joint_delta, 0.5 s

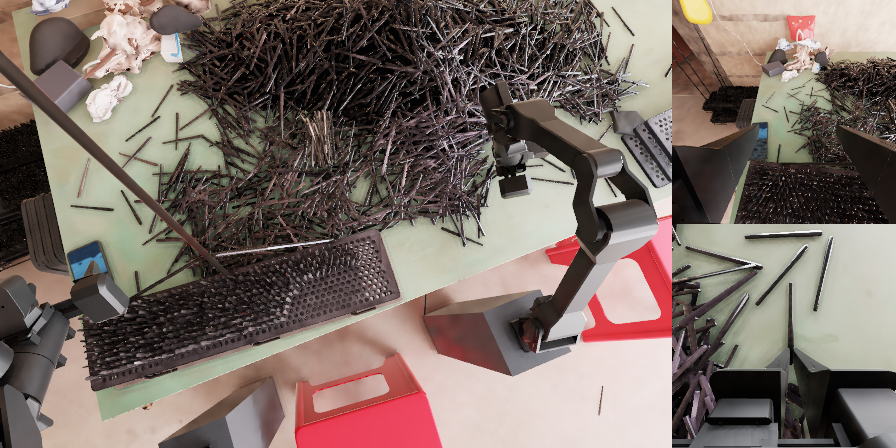R joints -10 120 81 -53 23 97, 353 -488 11, -11 -38 -92, -96 27 0, 3. L joints 0 69 75 -43 1 -1, 355 356 303, 80 -2 -61, -1 -100 2, 86. Camera 165 17 844, 23 -9 -97, -35 -94 0

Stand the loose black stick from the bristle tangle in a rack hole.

R500479517457498484497
